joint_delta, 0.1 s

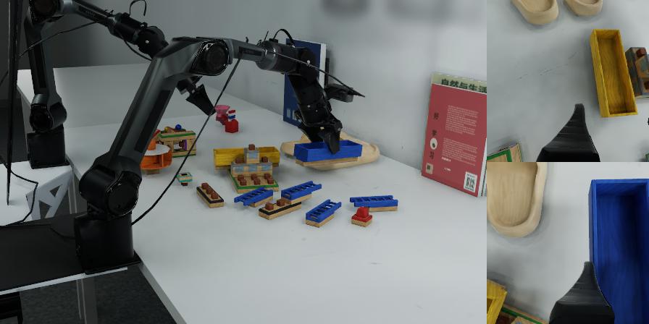R joints 13 125 -109 -3 50 11, 531 -178 106, 44 4 -90, 7 -100 -1, 52. L joints -32 88 -61 3 26 -16, 356 81 153, 55 -33 -76, -37 -92 13, 60. Camera -200 -1169 451, 44 84 -30, 89 -46 1

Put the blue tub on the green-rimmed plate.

R546444536443541617459 L500500500500500500499
